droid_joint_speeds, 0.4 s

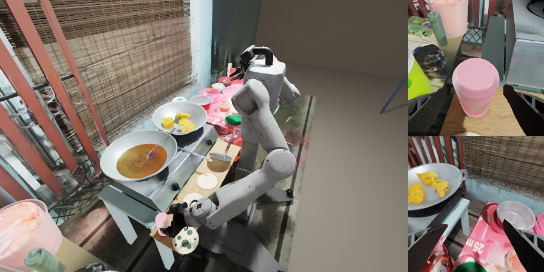R joints -130 -63 167 -129 15 49 82, 261 -404 580, 76 29 -58, 37 -93 1, 82. L joints 142 -56 -132 -81 -38 9 -32, 207 613 294, 75 13 -64, 17 -99 -1, 78. Camera -119 907 1103, 33 -71 -62, -91 -42 0

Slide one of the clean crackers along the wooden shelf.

[0.00, 0.00, 0.00, 0.00, 0.00, 0.00, 0.00, 0.00, 0.16, -0.07, -0.13, -0.14, -0.03, 0.03, -0.04, 0.05]
